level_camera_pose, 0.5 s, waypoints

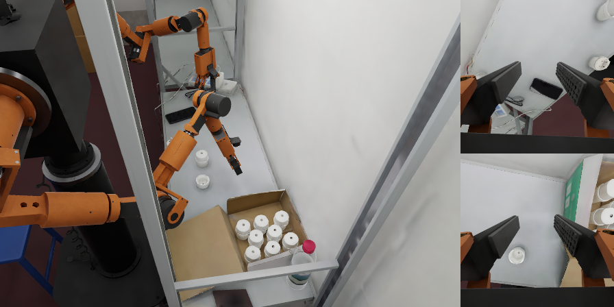R 29 872 773, 32 94 9, 37 -4 -93, 54. L -82 835 1143, 4 100 -4, -64 0 -77, 54. Camera 1008, 1 72 69, 100 -1 0
R507718443532594509537496407054 L480709536504600496436500423054

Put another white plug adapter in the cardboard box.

R481721470516596521580499440055 L480709536505600496436500423055
